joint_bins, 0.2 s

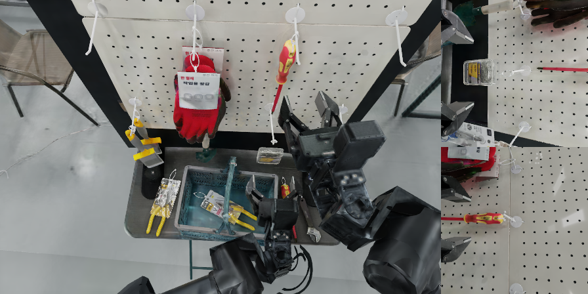R joints -51 -21 27 -112 -62 51 -44, 625 -60 610, 97 25 -6, 25 -97 -2, 56. L joints -39 9 -61 -89 49 15 67, 584 -47 340, 98 5 -21, 5 -100 0, 89. Camera 302 54 1060, 44 4 -90, 9 -100 -1

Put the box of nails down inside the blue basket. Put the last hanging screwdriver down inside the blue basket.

120 133 135 149 140 120 140 144 122 126 130 145 128 124 112 219
